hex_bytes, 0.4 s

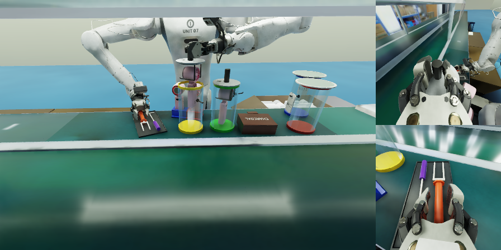R -243 406 809, 35 32 -88, -93 -1 -37, 41. L 4 79 740, -93 8 -37, -37 1 93, 24. Camera 441, 0 50 87, 100 1 0

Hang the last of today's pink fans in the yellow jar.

800800800800800800A5C7A77FD80C800800800FFF
